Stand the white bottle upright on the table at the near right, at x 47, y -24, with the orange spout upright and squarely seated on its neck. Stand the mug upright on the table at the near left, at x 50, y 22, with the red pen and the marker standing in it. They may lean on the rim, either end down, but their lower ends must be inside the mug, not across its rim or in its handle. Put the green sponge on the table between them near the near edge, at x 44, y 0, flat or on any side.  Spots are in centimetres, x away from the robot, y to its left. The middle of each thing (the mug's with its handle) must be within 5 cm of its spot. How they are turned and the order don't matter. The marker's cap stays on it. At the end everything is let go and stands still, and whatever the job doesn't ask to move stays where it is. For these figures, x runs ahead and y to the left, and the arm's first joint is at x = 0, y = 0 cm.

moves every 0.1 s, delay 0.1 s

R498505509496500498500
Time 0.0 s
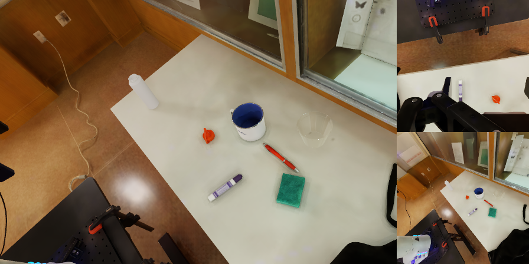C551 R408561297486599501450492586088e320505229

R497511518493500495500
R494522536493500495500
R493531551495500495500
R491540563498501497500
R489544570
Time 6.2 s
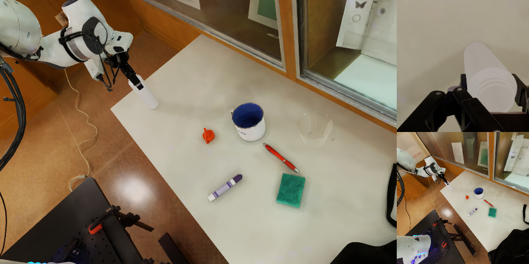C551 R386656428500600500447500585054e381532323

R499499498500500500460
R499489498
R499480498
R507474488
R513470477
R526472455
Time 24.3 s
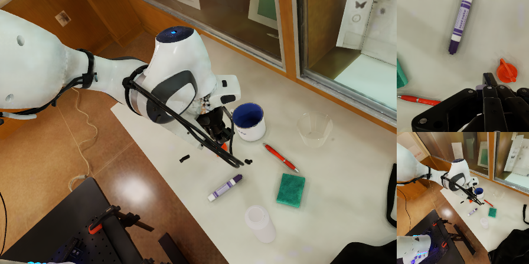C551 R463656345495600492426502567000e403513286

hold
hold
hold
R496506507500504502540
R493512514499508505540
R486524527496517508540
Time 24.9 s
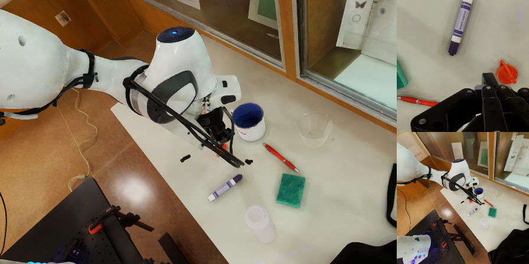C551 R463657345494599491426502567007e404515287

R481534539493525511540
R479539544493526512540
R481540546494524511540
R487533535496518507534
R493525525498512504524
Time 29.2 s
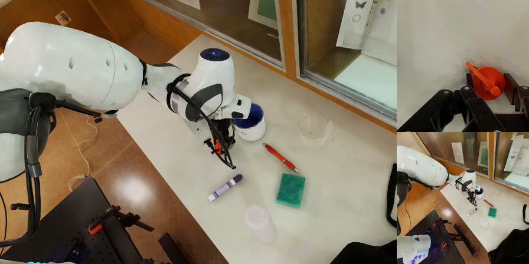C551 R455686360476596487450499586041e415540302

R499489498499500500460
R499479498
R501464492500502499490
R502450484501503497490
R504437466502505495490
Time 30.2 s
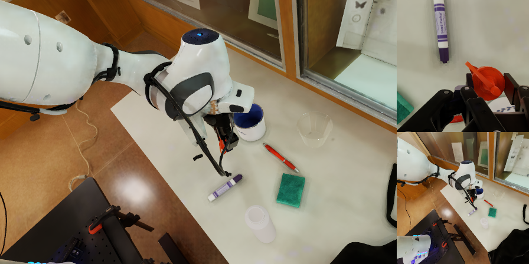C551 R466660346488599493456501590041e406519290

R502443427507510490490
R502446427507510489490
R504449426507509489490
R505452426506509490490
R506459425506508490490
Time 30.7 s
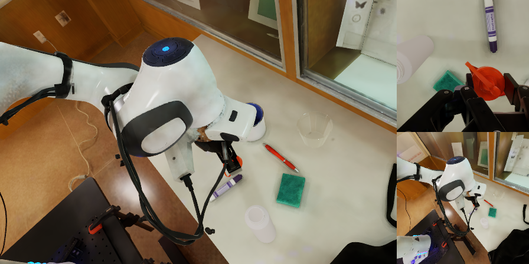C551 R474642319503600499467502594041e393503275

R508466425505508491490
R506482435504506493490
R503496446504504496490
R499507467503502498490
R496513483503501499490
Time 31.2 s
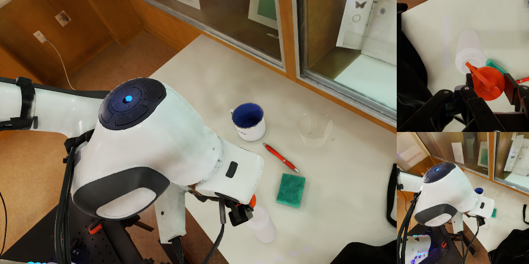C551 R480633294513599502474502596041e384497266

R495513494
R496511499
R497508499
R497504499
R497502499
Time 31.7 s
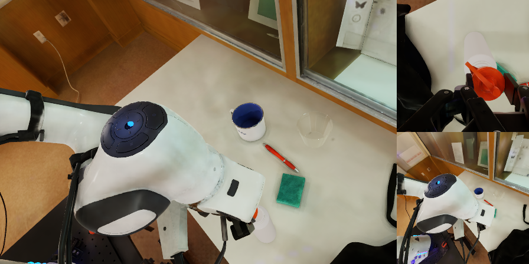C551 R480637291513599502474501596041e386497265

R497501499
R497501499
R498501499
R498500499
hold
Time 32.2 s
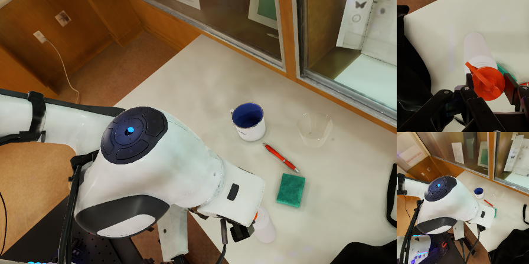C551 R479637291513599504474500597041e386498265

R498499501
R499499502
R499499501
hold
hold
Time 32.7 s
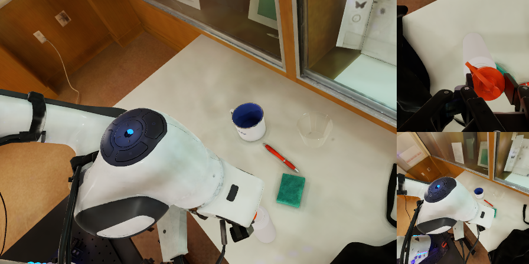C551 R479637291513599504474499597041e386498265

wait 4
R499503499
R499507498
R500507499
R501510499
R502512500
R503515500
R505517501
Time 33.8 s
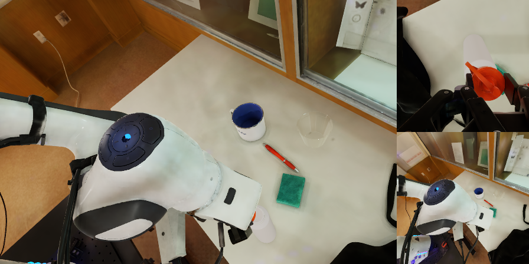C551 R478639290514599504475499597041e386498265

R507517501
R508515502
R511513502
R513511503
R515509504
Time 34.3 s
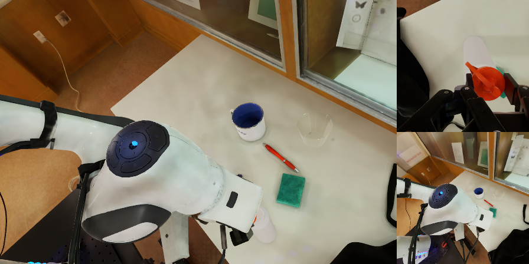C551 R478642291514599504475499597041e389499266

R517509504
R517510504
R516511504
R515512504499500502490
R514513503499500503490
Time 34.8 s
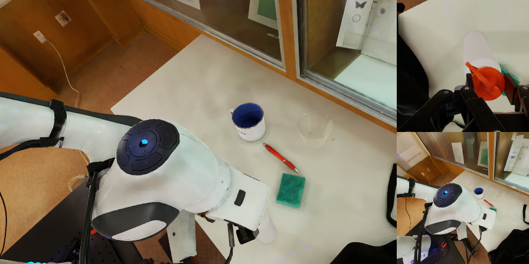C551 R481643291514599504475499597041e391500266

R513513503498500507490
R511514503497500510490
R510513502496500513490
R510512502496500515490
R509511502495500517490
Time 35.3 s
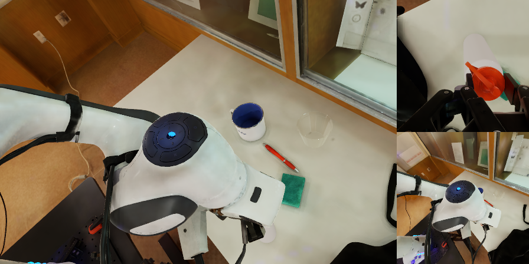C551 R483645292506600502475499597041e395502267

R508511502495500518490
R506510501495500518490
R505510501495500518490
R503509500495500517490
R501507500495500516490
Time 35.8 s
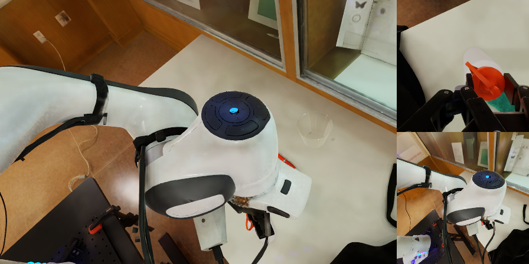C551 R482646292487599497475499597041e401506269

R500506499496500513490
R499505499497500510490
R500505500497500507490
R501505500498500505490
R502505500498500504490
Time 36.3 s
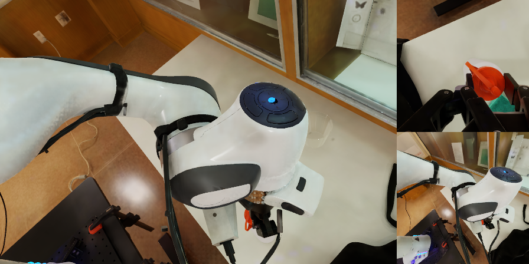C551 R481646291476597495475499597041e405509270

R502505500498500504490
R502505500498500504490
R502505500498500503490
R503505500
R502504500
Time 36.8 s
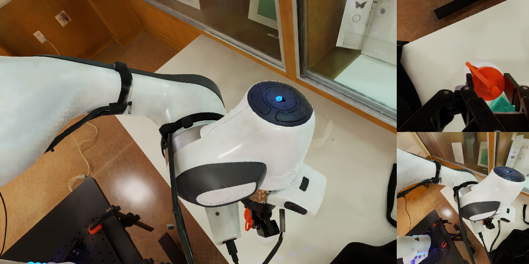C551 R481647291474596494475499597041e406510270

R501502500
R500502499
R499502499
R499502498
R499502498
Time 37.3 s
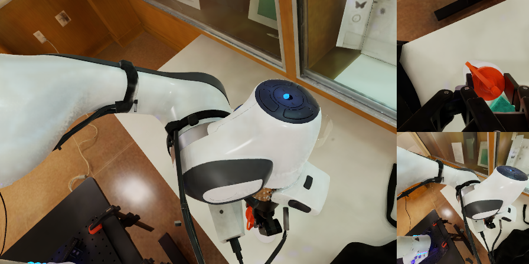C551 R482647292473596494475499597041e407511271

R499502498
R499502499
R499502499
R499501499500500500528
R499500499500500500528
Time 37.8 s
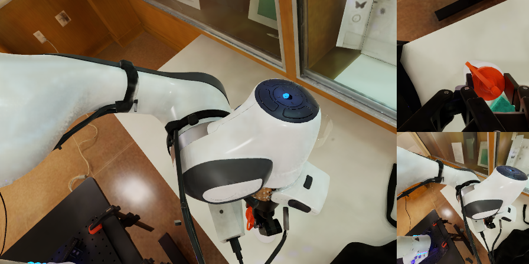C551 R482647292473596493474499597041e407511271

R499500499500500500528
R500498499500500500522
R501487499500500499512
R502477499
R502466499
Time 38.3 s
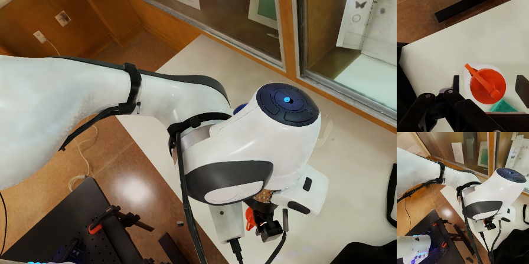C551 R481648291472596493474499597070e407511271

R501457499
R500446500
R499440501500500498500
R498438514501499496478
R498439527501498495478
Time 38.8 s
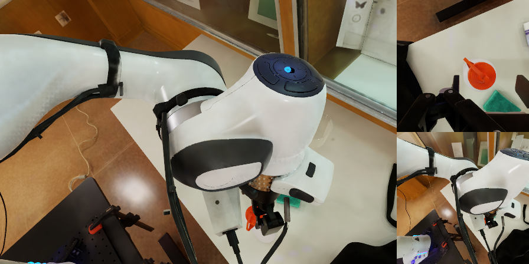C551 R483636292473596493474499597069e403508270

R498459550502497493480
R498478568502497492491
R498503577503497491500
R502520580504497490500
R506534576504497490500
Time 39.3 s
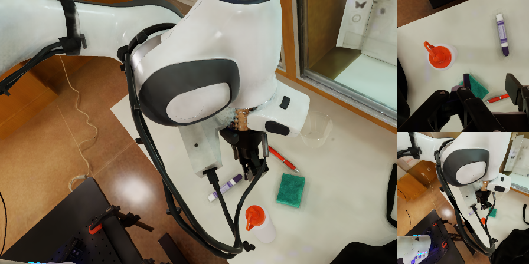C551 R482626313481598494469500595047e397505274

R509542573504497490500
R512546570504497490500
R514547569503497490500
R514549568503498490500
R515550568503498491500
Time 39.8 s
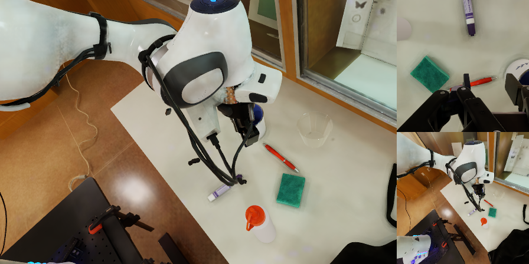C551 R482644341492600498464499593047e404514285

R514545560503499493500
R514540551502499495500
R515527535501500496500
R516516522501501497500
R515504512501501497500
